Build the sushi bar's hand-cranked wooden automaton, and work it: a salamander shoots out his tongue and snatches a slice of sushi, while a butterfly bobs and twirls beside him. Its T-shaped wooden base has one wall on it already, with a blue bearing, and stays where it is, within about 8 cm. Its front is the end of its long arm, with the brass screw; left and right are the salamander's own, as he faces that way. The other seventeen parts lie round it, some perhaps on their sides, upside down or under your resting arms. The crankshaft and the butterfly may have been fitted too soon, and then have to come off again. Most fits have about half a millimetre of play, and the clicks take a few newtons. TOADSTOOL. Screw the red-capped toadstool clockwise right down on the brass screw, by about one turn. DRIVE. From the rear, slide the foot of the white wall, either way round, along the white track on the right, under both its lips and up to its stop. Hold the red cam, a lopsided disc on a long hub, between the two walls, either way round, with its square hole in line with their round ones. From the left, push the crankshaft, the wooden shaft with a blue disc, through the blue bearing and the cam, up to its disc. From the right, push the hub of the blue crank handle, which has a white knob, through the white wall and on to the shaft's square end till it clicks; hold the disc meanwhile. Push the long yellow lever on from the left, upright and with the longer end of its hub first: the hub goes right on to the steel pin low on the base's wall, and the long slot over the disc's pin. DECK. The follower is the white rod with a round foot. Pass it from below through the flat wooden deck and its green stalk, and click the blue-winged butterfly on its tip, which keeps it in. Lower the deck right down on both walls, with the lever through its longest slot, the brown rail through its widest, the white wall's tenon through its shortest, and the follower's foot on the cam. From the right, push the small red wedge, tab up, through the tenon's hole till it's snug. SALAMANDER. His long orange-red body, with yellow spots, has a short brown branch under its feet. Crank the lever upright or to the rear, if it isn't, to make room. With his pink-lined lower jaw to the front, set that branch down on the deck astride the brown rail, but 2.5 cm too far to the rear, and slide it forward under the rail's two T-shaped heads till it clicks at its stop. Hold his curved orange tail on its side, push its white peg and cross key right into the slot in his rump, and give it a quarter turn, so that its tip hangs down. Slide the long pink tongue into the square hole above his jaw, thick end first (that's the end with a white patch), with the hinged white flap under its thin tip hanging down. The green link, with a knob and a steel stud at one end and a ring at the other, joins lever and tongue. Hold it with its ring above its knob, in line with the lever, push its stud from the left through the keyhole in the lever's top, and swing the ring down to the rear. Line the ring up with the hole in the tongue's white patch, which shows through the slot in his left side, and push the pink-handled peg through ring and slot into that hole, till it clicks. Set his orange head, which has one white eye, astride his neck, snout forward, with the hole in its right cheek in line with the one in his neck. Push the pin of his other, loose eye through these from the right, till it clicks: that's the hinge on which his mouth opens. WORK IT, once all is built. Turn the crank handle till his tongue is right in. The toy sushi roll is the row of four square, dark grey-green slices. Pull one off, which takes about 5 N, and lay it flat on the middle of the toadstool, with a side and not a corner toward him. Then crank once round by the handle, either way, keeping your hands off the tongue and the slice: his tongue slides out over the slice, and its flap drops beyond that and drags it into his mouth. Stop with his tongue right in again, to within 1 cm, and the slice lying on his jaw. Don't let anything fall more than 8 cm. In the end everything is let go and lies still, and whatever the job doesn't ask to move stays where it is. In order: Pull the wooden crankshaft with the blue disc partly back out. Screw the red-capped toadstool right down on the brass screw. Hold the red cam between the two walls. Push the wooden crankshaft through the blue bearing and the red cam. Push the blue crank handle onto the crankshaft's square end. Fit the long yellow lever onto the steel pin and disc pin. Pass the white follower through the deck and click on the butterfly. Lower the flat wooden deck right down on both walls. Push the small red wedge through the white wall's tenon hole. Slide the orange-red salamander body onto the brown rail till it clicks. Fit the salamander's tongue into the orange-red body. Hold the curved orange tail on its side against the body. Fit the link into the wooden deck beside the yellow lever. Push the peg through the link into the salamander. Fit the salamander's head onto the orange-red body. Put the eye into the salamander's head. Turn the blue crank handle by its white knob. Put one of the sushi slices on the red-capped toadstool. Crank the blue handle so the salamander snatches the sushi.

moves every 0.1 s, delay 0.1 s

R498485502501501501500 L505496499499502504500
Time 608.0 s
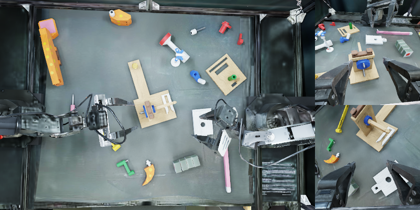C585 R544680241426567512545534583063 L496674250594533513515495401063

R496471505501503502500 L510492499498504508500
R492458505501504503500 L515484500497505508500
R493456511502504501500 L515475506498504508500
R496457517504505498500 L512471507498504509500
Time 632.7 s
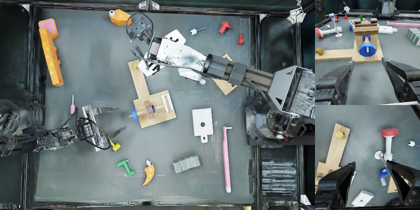C585 R516680302500598518572488569063 L484692248592525531532501405057

R510513531494499503500
R508513529494496504500
R509513531494496504500
R509512530494498504500
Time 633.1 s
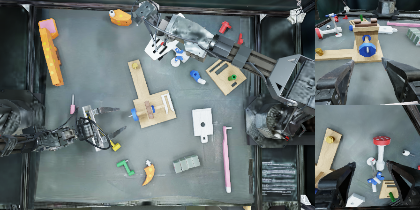C585 R519682312495599512568495573063 L484692248592525531532501405057

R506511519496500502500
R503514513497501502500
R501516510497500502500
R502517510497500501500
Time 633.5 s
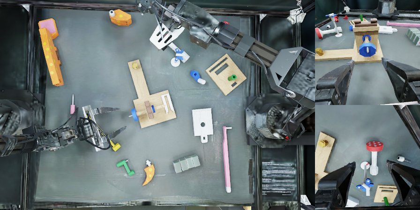C585 R520684317492599509566499575063 L484692248592525531532501405057

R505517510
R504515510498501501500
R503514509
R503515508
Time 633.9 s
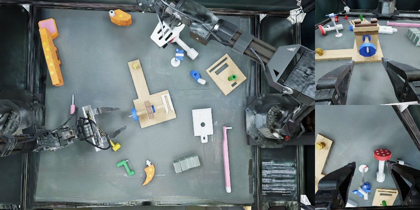C585 R520686320490599508566500576063 L484692248592525531532501405057

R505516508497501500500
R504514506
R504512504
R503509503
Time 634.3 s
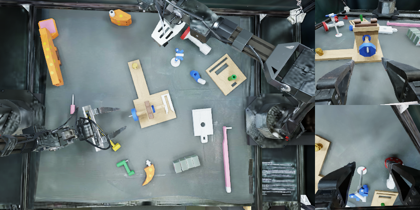C585 R521689321490599507565501576063 L484692248592525531532501405057

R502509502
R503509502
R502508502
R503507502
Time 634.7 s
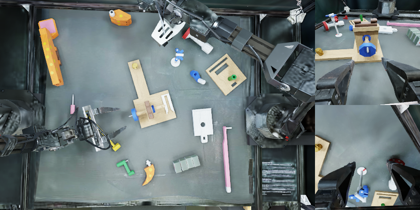C585 R521689321490599507566502575063 L484692248592525531532501405057

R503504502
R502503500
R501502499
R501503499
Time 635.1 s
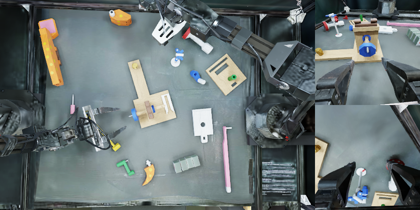C585 R521690322490599506566502575063 L484692248592525531532501405057

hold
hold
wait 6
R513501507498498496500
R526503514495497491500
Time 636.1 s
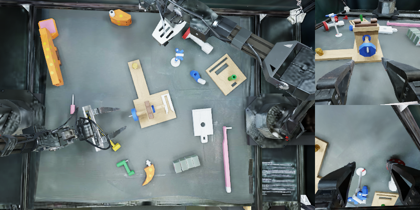C585 R523691322492600505565502576063 L484692248592525531532501405057

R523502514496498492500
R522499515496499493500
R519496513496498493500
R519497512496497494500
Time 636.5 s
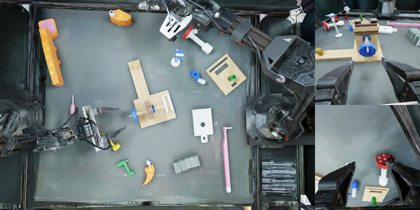C585 R532693326503600498563500578063 L484692248592525531532501405057

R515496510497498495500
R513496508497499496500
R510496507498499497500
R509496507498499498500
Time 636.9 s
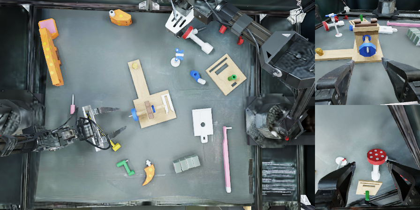C585 R537693328509599493561500579063 L484692248592525531532501405057

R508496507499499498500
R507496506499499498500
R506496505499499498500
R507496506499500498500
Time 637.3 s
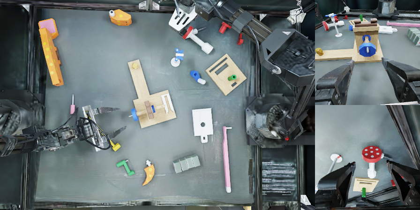C585 R540693330512599491560500580063 L484692248592525531532501405057

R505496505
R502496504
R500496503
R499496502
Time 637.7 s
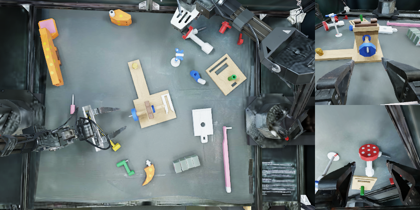C585 R542693330514599490560500580063 L484692248592525531532501405057

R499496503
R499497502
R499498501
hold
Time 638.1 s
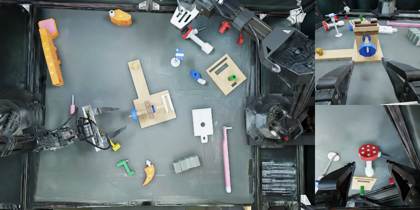C585 R542692331513599490560500580063 L484692248592525531532501405057

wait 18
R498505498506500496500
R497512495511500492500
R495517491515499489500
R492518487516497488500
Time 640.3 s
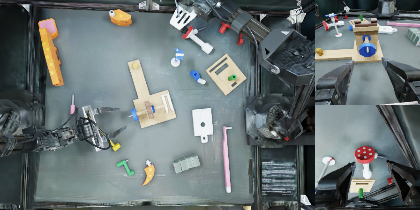C585 R542695332520598501561487578063 L484692248592525531532501405057

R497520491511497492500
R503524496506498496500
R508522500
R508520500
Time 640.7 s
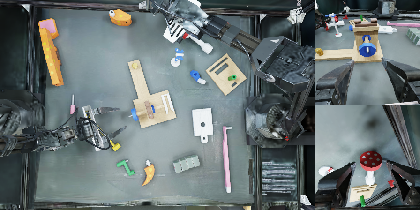C585 R540701330525596512558475578063 L484692248592525531532501405057

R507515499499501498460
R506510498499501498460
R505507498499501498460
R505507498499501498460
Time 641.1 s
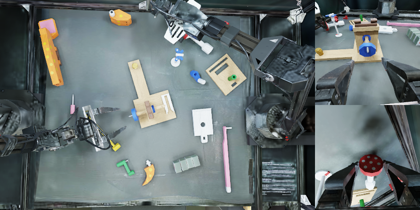C585 R541703330525596512557475578049 L484692248592525531532501405057

R505507498499501498460
R508499504
R509492509
R510484514
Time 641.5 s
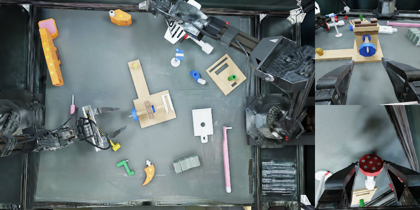C585 R542703330526596511558475578049 L484692248592525531532501405057

R508478519
R504475519
R503474518
R501482512
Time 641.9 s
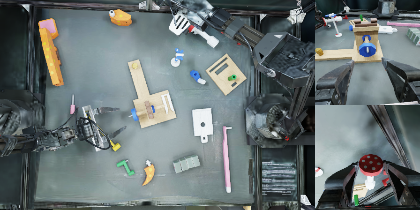C585 R545696336527596510558475578049 L484692248592525531532501405057

R499489507
R498493503
R497494502
R498496501
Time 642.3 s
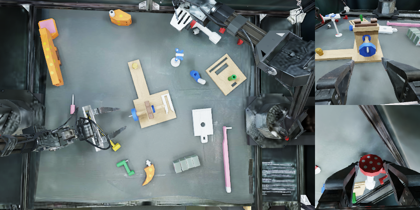C585 R546695338527596510558475578049 L484692248592525531532501405057

R498496501
R499497501
R499497500
R499497500
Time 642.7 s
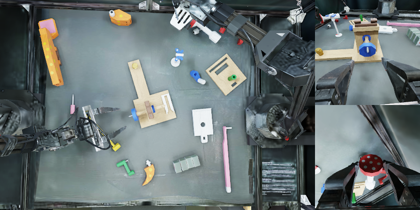C585 R545694338527596511558475578049 L484692248592525531532501405057

R499498499
R499498499
R499498500
R499498500
R499498499
R499498500
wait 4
R494503496
R488507491
R483510487
R481514485
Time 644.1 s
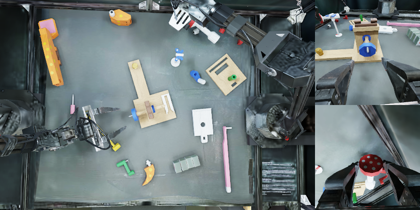C585 R543694337526596512558475577049 L484692248592525531532501405057

R482517485
R484520486
R490517490
R494520494
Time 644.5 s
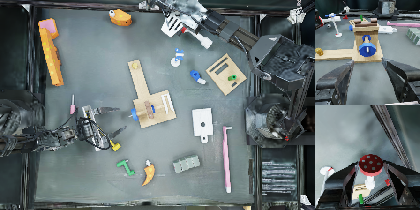C585 R537696332525596512558475578049 L484692248592525531532501405057

R497522496
R499520497
R500519496
R501521496
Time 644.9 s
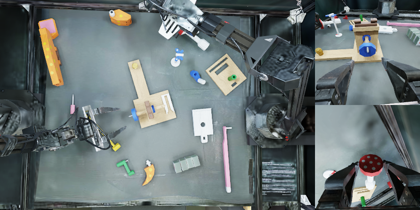C585 R536698332524596513558475577049 L484692248592525531532501405057

R502520496498500498490
R503518495498500497515
R503515495498501497515
R504514495498501497513
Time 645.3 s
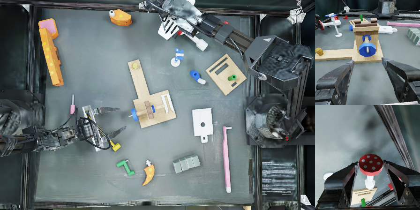C585 R535700332524596513558475577061 L484692248592525531532501405057

R504514495498500497500
R504513495498500497500
R503511496
R502507498
